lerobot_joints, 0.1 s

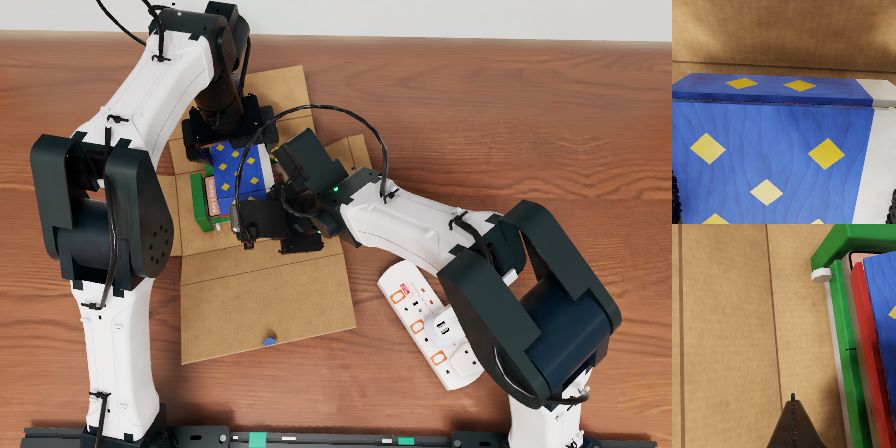R joints 42 117 75 -16 -23 -57, 321 113 66, 11 60 -79, 93 21 29, 0. L joints -11 134 118 -75 3 -25, 444 170 92, -1 -4 -100, 24 -97 3, 92. Camera 43 1 750, 39 1 -92, 2 -100 -1
{"right_j1.pos": 42.1, "right_j2.pos": 116.5, "right_j3.pos": 74.8, "right_j4.pos": -15.9, "right_j5.pos": -22.9, "right_j6.pos": -57.4, "right_grip.pos": 0, "left_j1.pos": -10.8, "left_j2.pos": 133.6, "left_j3.pos": 118.3, "left_j4.pos": -74.9, "left_j5.pos": 2.8, "left_j6.pos": -24.5, "left_grip.pos": 90}

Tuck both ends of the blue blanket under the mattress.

{"right_j1.pos": 43.2, "right_j2.pos": 116.2, "right_j3.pos": 75.3, "right_j4.pos": -17.0, "right_j5.pos": -23.3, "right_j6.pos": -57.5, "right_grip.pos": 0, "left_j1.pos": -10.7, "left_j2.pos": 134.0, "left_j3.pos": 119.0, "left_j4.pos": -74.8, "left_j5.pos": 1.8, "left_j6.pos": -24.5, "left_grip.pos": 75}
